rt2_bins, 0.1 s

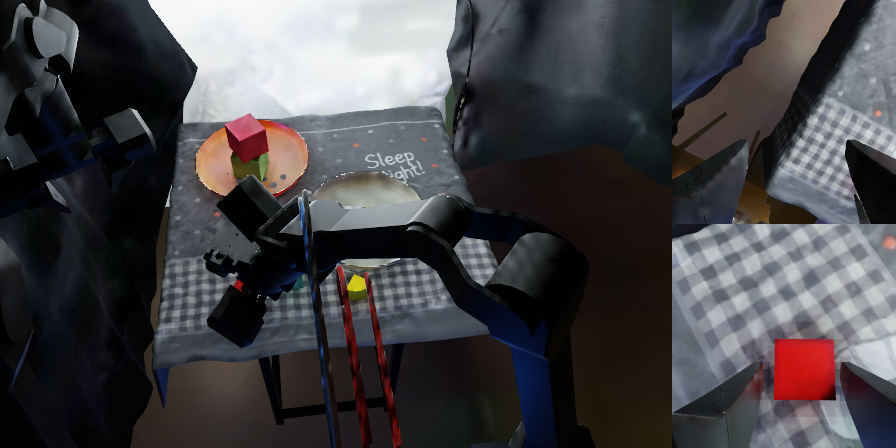R 302 96 28, 26 45 -86, 87 -49 0, 42. L 357 270 196, 13 7 -99, 49 -87 0, 52. Camera -128 -1 710, 62 -5 -78, -9 -100 -1

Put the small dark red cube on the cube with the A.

0 129 129 127 128 128 128 138 128 128 128 128 128 128 98
